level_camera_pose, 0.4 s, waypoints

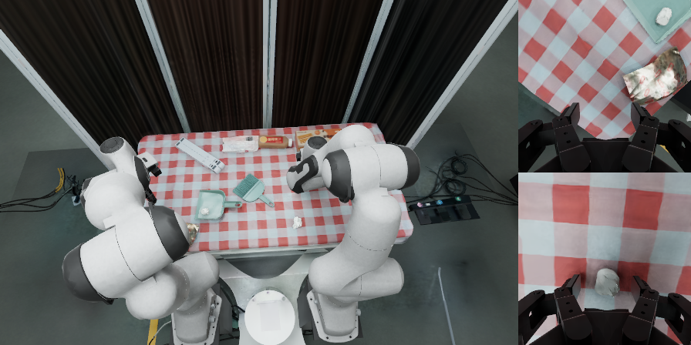R 197 1213 640, 0 100 0, 99 0 11, 60. L -432 1049 518, 0 100 0, 70 0 -72, 60. Camera 1236, -1 86 51, 100 1 0
R549803410500600500599500511060 L392762379500600500570500428060

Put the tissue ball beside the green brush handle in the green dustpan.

R549803410501600500599499511056 L392762379499600500570500429060
